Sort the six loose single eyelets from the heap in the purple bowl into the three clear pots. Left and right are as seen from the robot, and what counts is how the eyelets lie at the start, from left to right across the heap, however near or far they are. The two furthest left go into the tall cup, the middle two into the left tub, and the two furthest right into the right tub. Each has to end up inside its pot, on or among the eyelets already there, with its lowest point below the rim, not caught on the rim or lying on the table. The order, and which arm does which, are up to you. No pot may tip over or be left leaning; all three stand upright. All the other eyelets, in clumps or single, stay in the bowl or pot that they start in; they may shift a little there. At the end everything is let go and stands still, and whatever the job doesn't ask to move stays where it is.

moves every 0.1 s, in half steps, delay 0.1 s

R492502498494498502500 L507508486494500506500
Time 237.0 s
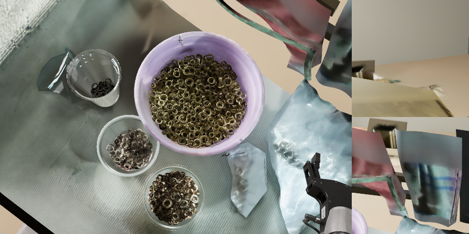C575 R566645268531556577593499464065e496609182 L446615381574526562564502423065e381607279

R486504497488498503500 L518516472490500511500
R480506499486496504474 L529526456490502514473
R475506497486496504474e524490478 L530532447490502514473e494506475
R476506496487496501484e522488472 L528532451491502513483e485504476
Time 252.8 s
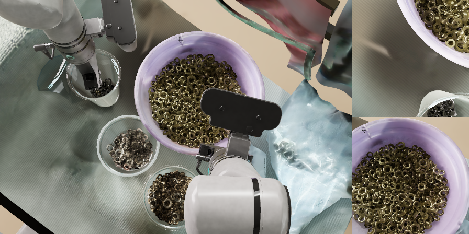C575 R521659278508594532597499477039e515602204 L461674314501600501517501401015e410577311

R488506544503502501500e510488527 L501530494
R484504546504502500500e512486526 L501520497
R492502539 L500510496
R494502535503500498500 L501506497498502501514
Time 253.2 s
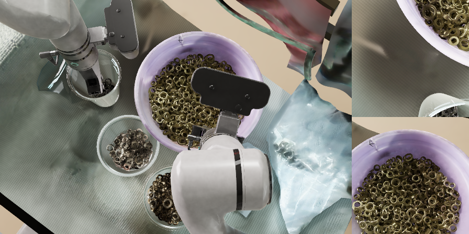C575 R519660286509594533597500475039e515600209 L461678314501600501517500402015e411579309

R490504533506502498500 L499504498499502503511
R490504528 L502492496500500500508
R489504524503502501500e512488511 L502482496
R492502524504502500500e517486508 L500466500500502496500
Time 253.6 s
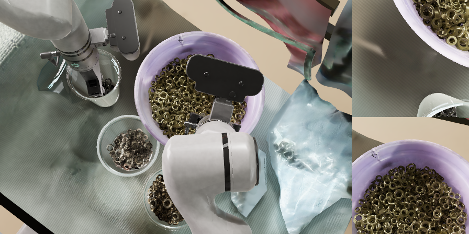C575 R517661291510593536596500473039e514600212 L461677314501600500516500401025e409579310

R499502520 L499454503501504490500
R499502517503502498500 L498440504501508483500
R496502517 L494432506501512476500
R493502514504500500500e509492503 L487438509502512473500
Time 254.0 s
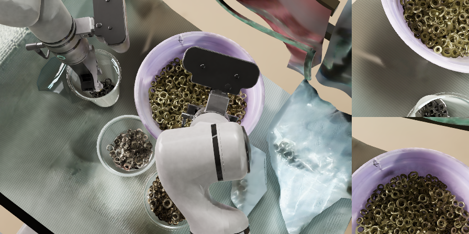C575 R517662295511592538596500472039e516598214 L462665313514599500509498400025e399575314

R494502513e514490503 L479450509503510475500
R500500512 L480460506501508480500
R500500507 L487480506501504490500
R497500507502502499500 L489484502501504490500e458506494
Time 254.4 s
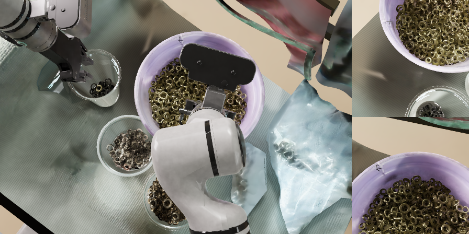C575 R517662297512591539596500472039e517597215 L459656314527596500503499400025e384573316

R495502508 L489480498500506486500e449508490
R494502509e509492503 L484484501500504486500
R495500508e514490503 L487488501500504488500
R502498506502500499500 L490490499499504491500
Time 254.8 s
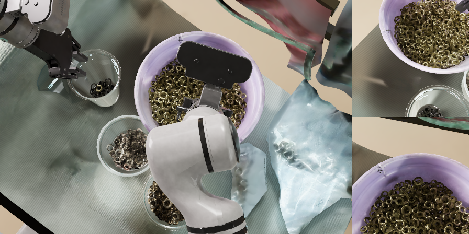C575 R516662298512591539596500471039e517596216 L458653313537593498498499400025e375574315

R500500507 L491488501500506488500
R497502509 L491488501500506486500
R495502510503500501500 L488490500500506486500
R494502509 L492494498501504490500
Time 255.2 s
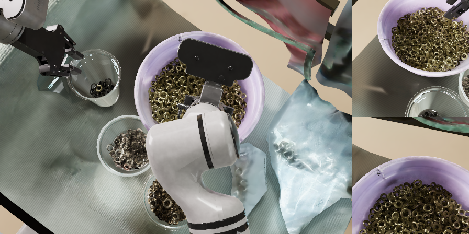C575 R516662300513591540596500471039e518595216 L456650313546589497492500400025e368573313

R497502502e510494501 L496498500
Re510492501
R504498502
hold
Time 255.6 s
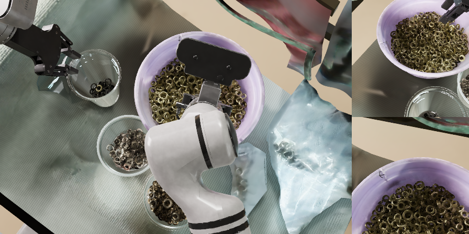C575 R516663300513591541596500471039e519595217 L456650313547588497492500400025e365574311

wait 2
R501508513
R506516527
R506526546
R506532558
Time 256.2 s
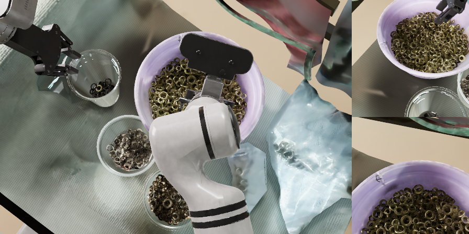C575 R518666305513591540596499470039e517594220 L456650313547588497492500400025e365574311

R503524546
R501530542
R504544547
R500536538e480478543
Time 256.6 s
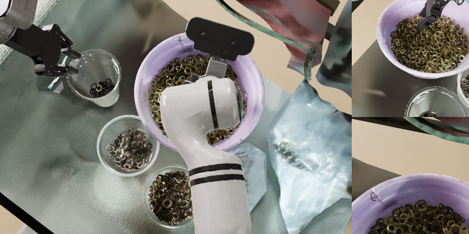C575 R520674314513591540596499470039e513591229 L456650313547588497492500400025e365574311

R494528528e484482531
R500530522
R498524511
R493514507
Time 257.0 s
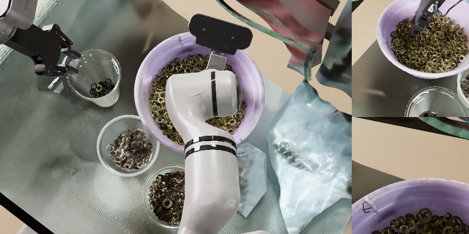C575 R521680318513591541596499471039e509588235 L456650313547588497492500400025e365574311

R496508505
R498506501
R497504502500500500461
R497506502500500500461
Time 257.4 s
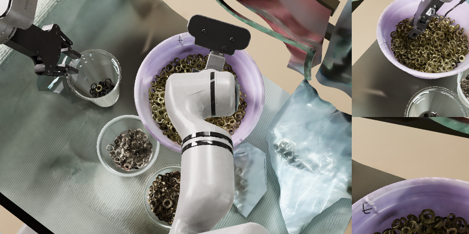C575 R521681319513590541596499471032e508588236 L456650313547588497492500400025e365574311

R497502502500500500475
R497500502501500502486
R497478499501500502486
R497456499500502500486
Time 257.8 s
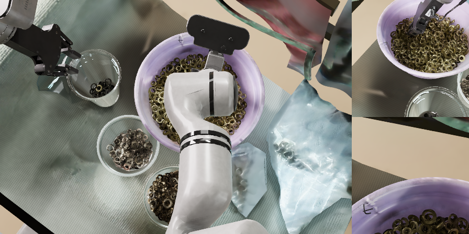C575 R520681319512590541596500471015e508587236 L456650313547588497492500400025e365574311

R490432480496508500490e549482483
R473416462492512503490e551476484
R475432461491512501490
R483456466491512501490
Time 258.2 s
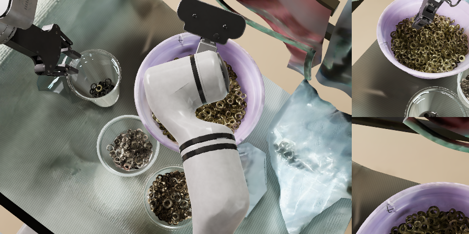C575 R514665314514592536593501463015e515585234 L456650313547588497492500400025e365574311

R489480483496506500490
R499492498
hold
hold
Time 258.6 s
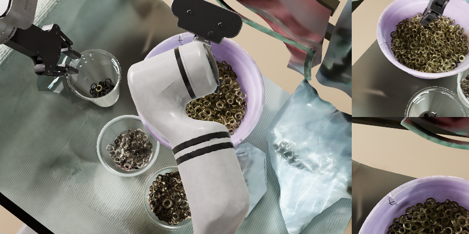C575 R512663312514593534592500461015e516584234 L456650313547588497492500400025e365574311

hold
R489500486498504501490
R474498474497506502490
R457500459494506502490
R447500451494506502490
R446500454
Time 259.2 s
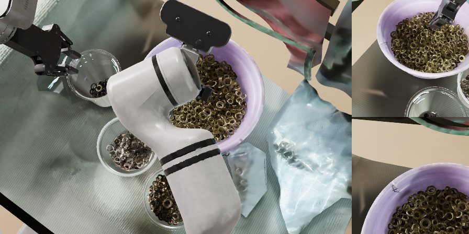C575 R505662305515594531590500456015e516586232 L456650313547588497492500400025e365574311

R449500454497504502490
R447500451497506502490
R443500448495506503490e493506497
R463502469e500496504
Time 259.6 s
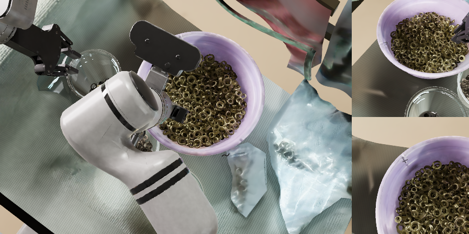C575 R496661296515595529588501452015e514589230 L456650313547588497492500400025e365574311

R467500471497500499490
R458498460497506499490
R443502451495504503490
R450520456495506503490
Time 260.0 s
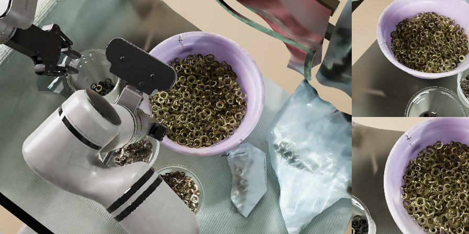C575 R486661288515596525586500449015e512590231 L456650313547588497492500400025e365574311

R454538458495508503490e486510500
R467532471497504502490e497498507
R484540489497500502490
R495560496498504501490
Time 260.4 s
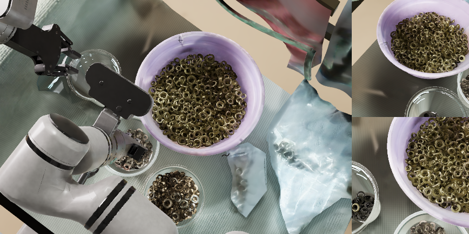C575 R480668282515596523584500445015e509592230 L456650313547588497492500400025e365574311

R492566491497506502490
R490566495e488506500
R494568499e489502505
R497542499
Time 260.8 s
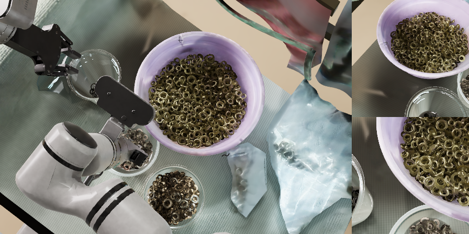C575 R480683281515597521582500443015e507594229 L456650313547588497492500400025e365574311

R496524500
R496524500
R496518498e499490513
R496508498e503484519
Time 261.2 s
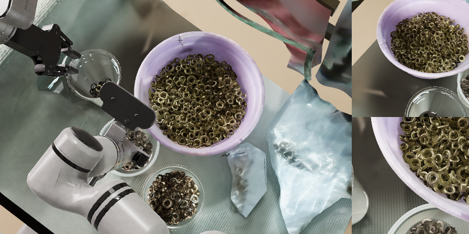C575 R479687281514597520582500443015e506594230 L456650313547588497492500400025e365574311

R502502503500500500514
R503502501499502498512
R500484500498504501509
R496466500498508504500
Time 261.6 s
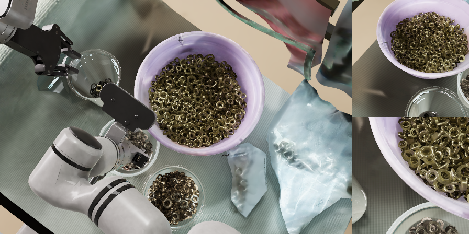C575 R479686281514597520581500442026e507592232 L456650313547588497492500400025e365574311

R501436502496516505500e519464526
R502414499493522507500e522454534
R521410510493524507500
R537416514492528505500
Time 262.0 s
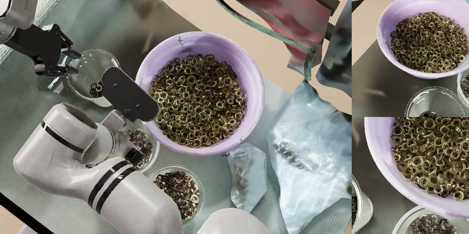C575 R479671281511599513572501430026e511585236 L456650313547588497492500400025e365574311

R560432523492528505500
R570444528493526507500
R563462521493526507500
R543472515494524506500
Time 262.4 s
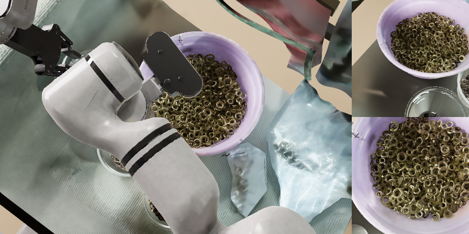C575 R492659286508600506556500417026e515578239 L456650313547588497492500400025e365574311

R519486507495512503500
R505496504
hold
hold
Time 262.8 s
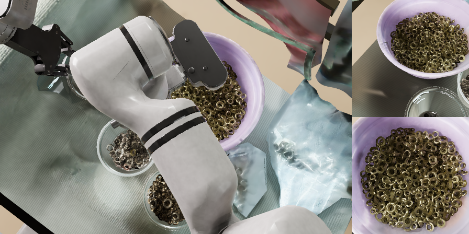C575 R495657287507600503552499414026e516576240 L456650313547588497492500400025e365574311

R496500500
hold
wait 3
R508512502501500502506
R518524505501500502506
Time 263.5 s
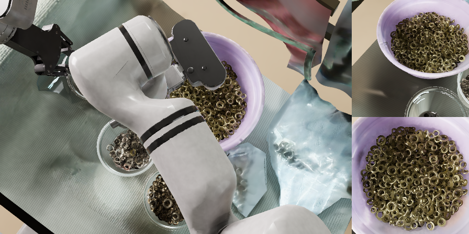C575 R494658288506600504553500415028e516576239 L456650313547588497492500400025e365574311

R534544509
R539556513
R530546507
R526546507
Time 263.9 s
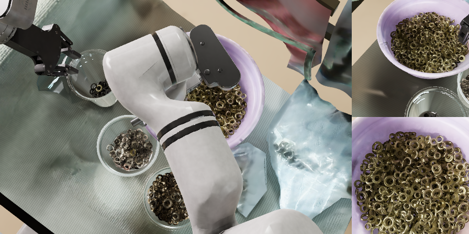C575 R501667290506600504552500415031e515579239 L456650313547588497492500400025e365574311

R528558510
R525550505
R514538503
R509536503
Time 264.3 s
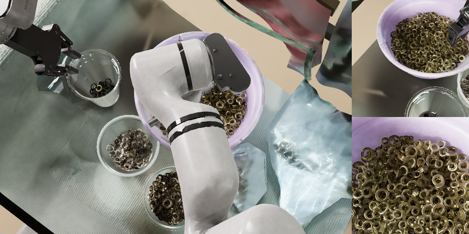C575 R506676292506600504552500415031e513581239 L456650313547588497492500400025e365574311

R506528501
R501516502
R501508502
R498504501
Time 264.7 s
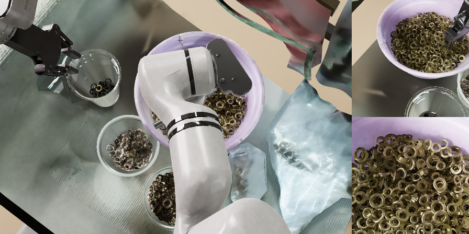C575 R507681292506600503552500415031e510582240 L456650313547588497492500400025e365574311

R500504500502500499469
R500506500502500499469
R502506496499502498482
R502504496e500492504
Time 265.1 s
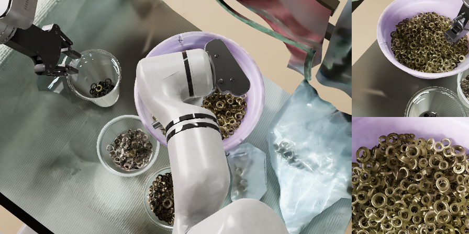C575 R507681293506600504552500415005e510582240 L456650313547588497492500400025e365574311

R501480497e517486501
R501460497
R492432495502498499496
R482412490
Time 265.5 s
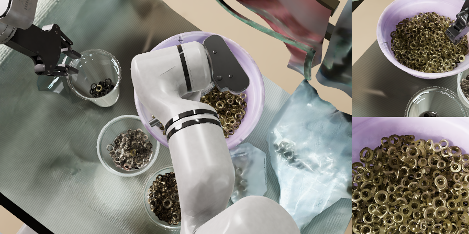C575 R504674292506600504552500415005e513579240 L456650313547588497492500400025e365574311

R480430491501496497496
R483452492
R490476495
R502492499
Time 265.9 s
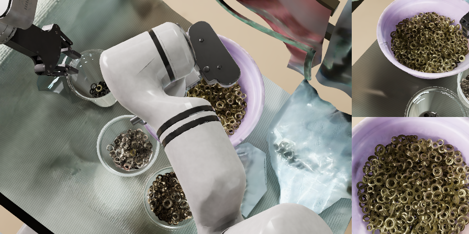C575 R500663290507600505554500416005e517576239 L456650313547588497492500400025e365574311

R506498498
R504498500
R504500500
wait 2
R481498493500498500496
R461496487
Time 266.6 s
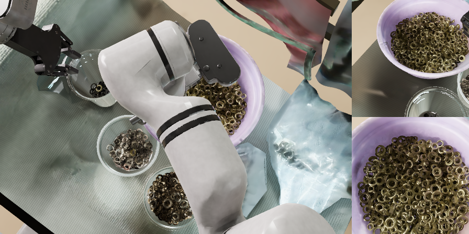C575 R499662290508600505553500415005e517575240 L456650313547588497492500400025e365574311

R440496481500496500496
R431496478
R425496479500494500496
R454498487
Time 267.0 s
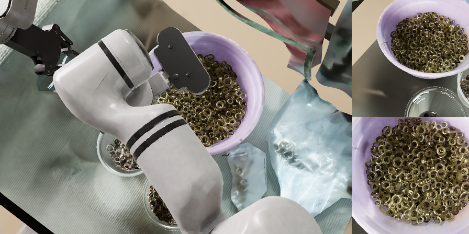C575 R486661286508600505554500416005e514577241 L456650313547588497492500400025e365574311

R456512488
R446526482501498497496
R443524482500494500496
R464542492500494500496
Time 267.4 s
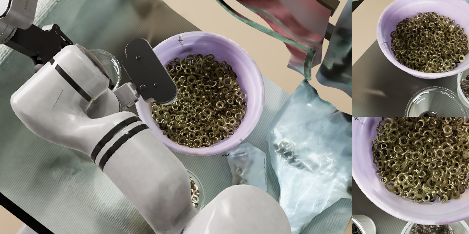C575 R477665283508600505556500417005e509580242 L456650313547588497492500400025e365574311

R483562496e479514501
R483568492500496500496e480514499
R486566497
R492570498
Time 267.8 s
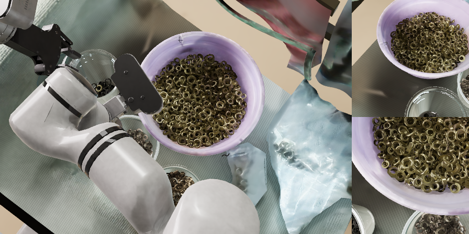C575 R475676283509599506557500418005e505582242 L456650313547588497492500400025e365574311

R495556496
R492540495
R493532497
R493520497e491494508
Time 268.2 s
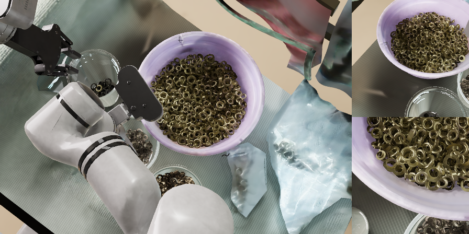C575 R475687283509599506557500418005e501586241 L456650313547588497492500400025e365574311

R495510496e498486511
R497502502500498500514
R501502502500500500508
R498482501500498500505
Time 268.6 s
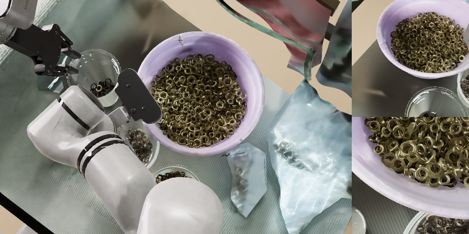C575 R475688283509599506557500418014e501584242 L456650313547588497492500400025e365574311

R497460499
R504426502500498500513
R509404503498498501513e543442520
R545408511498498501508e557438511
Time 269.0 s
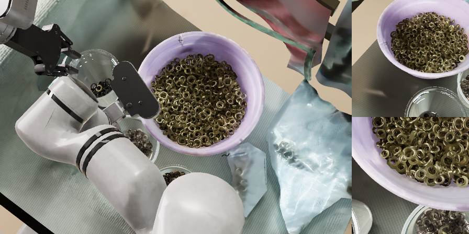C575 R474675282508600505559499419024e507579243 L456650313547588497492500400025e365574311

R576420518
R596432519500500500500
R593438519
R577456512498500501500
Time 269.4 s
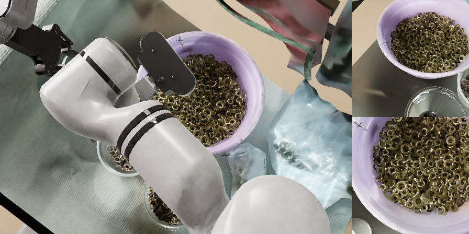C575 R491660286507600505560500420025e517569243 L456650313547588497492500400025e365574311

R553468509
R525486503
R507496500
hold
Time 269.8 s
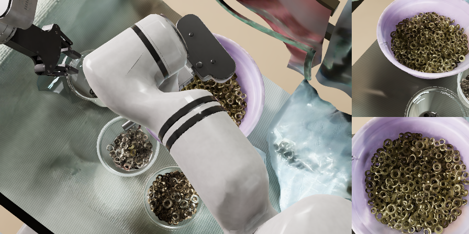C575 R498656287507600504560500420025e522565241 L456650313547588497492500400025e365574311

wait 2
R513514501500500500507
R527526504500500500507
R542540506
R546548509
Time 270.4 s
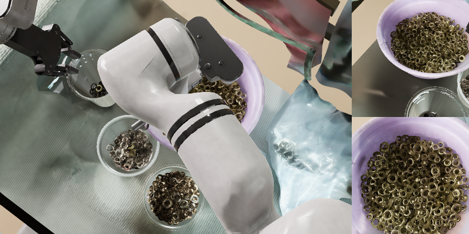C575 R502659288507600505561500420031e522567240 L456650313547588497492500400025e365574311

R545548507
R542550506
R542554506
R539554506
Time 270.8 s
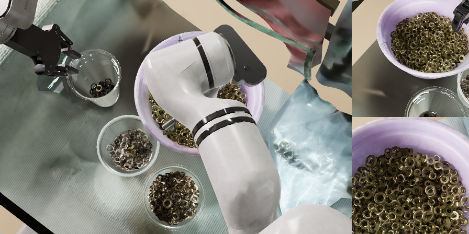C575 R513670291507600505561499420032e520572239 L456650313547588497492500400025e365574311

R525552503
R515550502
R506536501
R498522501
